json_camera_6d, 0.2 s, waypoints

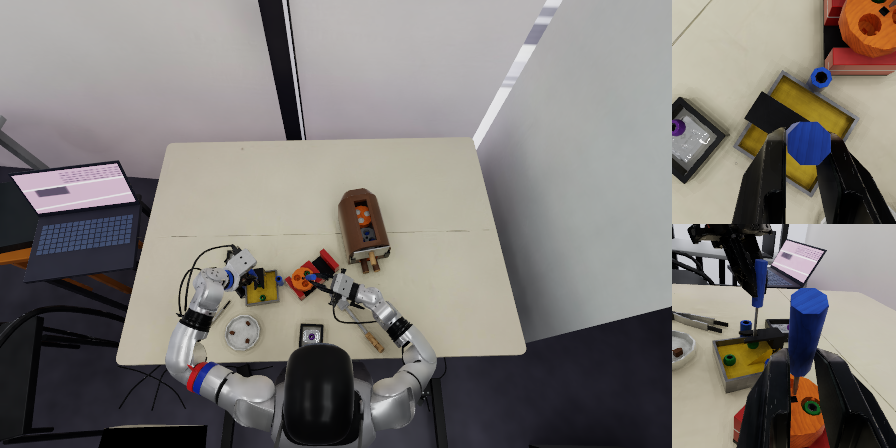R -63 151 957, -95 -28 16, 32 -91 27, 14. L -236 146 975, 41 5 91, 66 68 -33, 15. Camera 1069, 0 -43 -90
{"right": {"position": [-0.063, 0.151, 0.957], "rotation": [-0.068, -0.306, -0.950, 0.316, -0.909, 0.271], "gripper": 0.014}, "left": {"position": [-0.236, 0.146, 0.975], "rotation": [0.632, -0.734, -0.248, 0.657, 0.677, -0.332], "gripper": 0.015}}

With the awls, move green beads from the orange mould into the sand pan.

{"right": {"position": [-0.062, 0.150, 0.956], "rotation": [-0.065, -0.307, -0.950, 0.317, -0.909, 0.272], "gripper": 0.000}, "left": {"position": [-0.250, 0.136, 0.953], "rotation": [0.636, -0.730, -0.250, 0.652, 0.682, -0.331], "gripper": 0.000}}
